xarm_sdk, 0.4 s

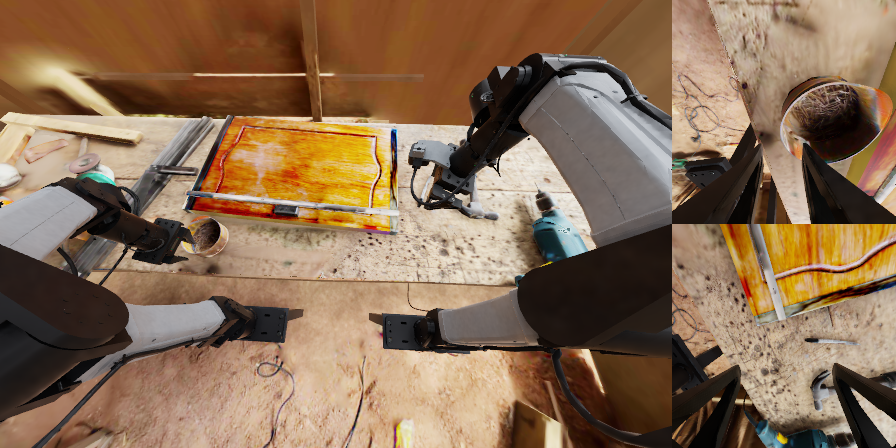R 320 -221 180, 4 15 -99, 95 -32 -1, 97. L 168 405 73, -1 -4 -100, 99 -15 0, 42. Camera 51 -4 568, 40 2 -92, 5 -100 0
right.set_servo_cartesian([319.8, -221.1, 180.0, -179.6, -9.2, 71.3])
right.set_gripper_position(843)
left.set_servo_cartesian([167.8, 404.9, 73.3, -180.0, 2.2, 81.6])
left.set_gripper_position(361)

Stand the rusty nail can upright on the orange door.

right.set_servo_cartesian([319.8, -221.4, 179.9, -179.6, -9.1, 71.3])
right.set_gripper_position(846)
left.set_servo_cartesian([169.2, 413.5, 37.8, -179.7, 0.7, 81.5])
left.set_gripper_position(308)
